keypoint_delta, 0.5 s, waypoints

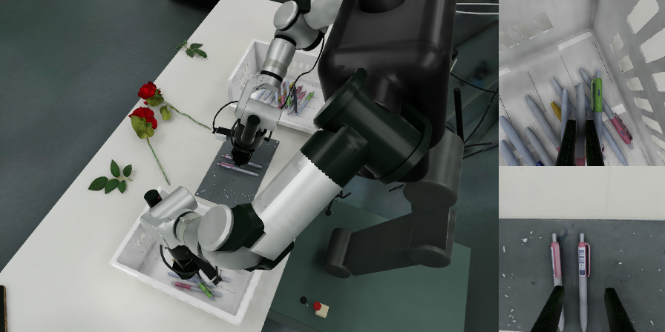R -20 973 678, -19 98 8, 37 0 93, 46. L -127 964 299, 23 94 -25, -73 0 -68, 10. Camera 1007, 0 84 55, 100 0 0

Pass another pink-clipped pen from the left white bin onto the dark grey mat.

R511484504502484441509514444 L500496499508500506494500493
